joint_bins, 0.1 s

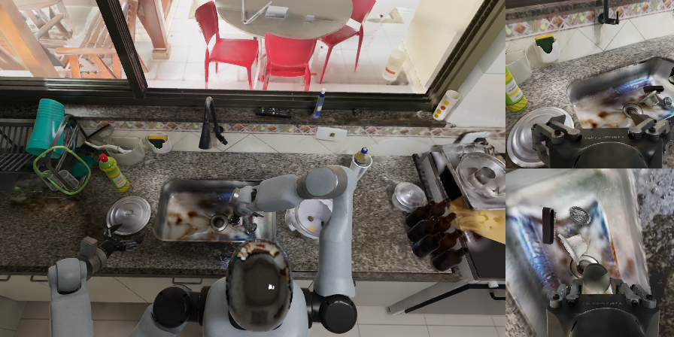R joints -125 -91 75 102 -59 29 -5, 423 95 218, 18 23 -96, -96 27 -11, 43. L joints 142 -54 -114 -122 -52 35 52, 301 461 373, 76 -30 -58, -38 -92 -3, 102. Camera -157 19 1479, 56 -1 -83, 1 -100 2

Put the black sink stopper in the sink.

116 129 131 124 120 131 123 0 128 128 128 128 128 128 128 255
